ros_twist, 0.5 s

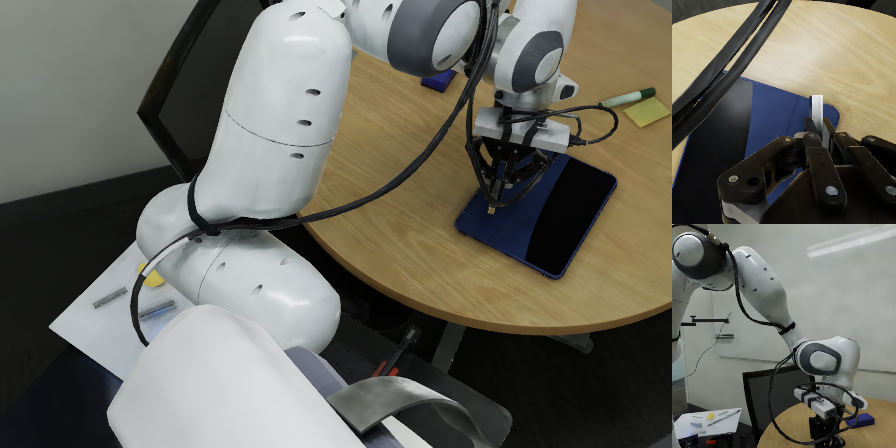R 491 -104 71, -31 -8 -95, -32 95 3, 10. Camera -333 -362 1120, 48 34 -81, 57 -82 0

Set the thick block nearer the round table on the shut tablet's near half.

twist: {linear: {x: 0.048, y: -0.055, z: -0.060}, angular: {x: 0.00, y: 0.00, z: 0.00}}
gripper: {position: 0.000}
